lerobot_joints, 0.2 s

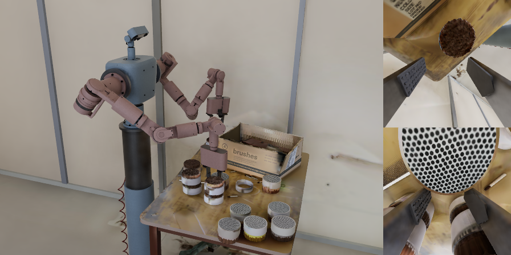R joints -39 101 54 -47 22 94 -37, 488 -88 56, 2 3 -100, 94 -33 1, 55. L joints 41 101 56 106 51 -139 -76, 354 408 178, -6 -2 -100, -73 -69 6, 69. Camera 941 -1679 953, -32 88 -34, 94 34 0
{"right_j1.pos": -38.7, "right_j2.pos": 100.9, "right_j3.pos": 53.9, "right_j4.pos": -46.9, "right_j5.pos": 22.3, "right_j6.pos": 93.7, "right_j7.pos": -37.4, "right_grip.pos": 67, "left_j1.pos": 41.1, "left_j2.pos": 100.7, "left_j3.pos": 56.4, "left_j4.pos": 105.9, "left_j5.pos": 51.0, "left_j6.pos": -138.5, "left_j7.pos": -76.0, "left_grip.pos": 84}

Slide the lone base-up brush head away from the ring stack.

{"right_j1.pos": -37.4, "right_j2.pos": 101.9, "right_j3.pos": 53.7, "right_j4.pos": -43.9, "right_j5.pos": 22.6, "right_j6.pos": 91.1, "right_j7.pos": -43.6, "right_grip.pos": 69, "left_j1.pos": 40.8, "left_j2.pos": 101.3, "left_j3.pos": 55.8, "left_j4.pos": 106.0, "left_j5.pos": 51.8, "left_j6.pos": -138.0, "left_j7.pos": -75.7, "left_grip.pos": 82}
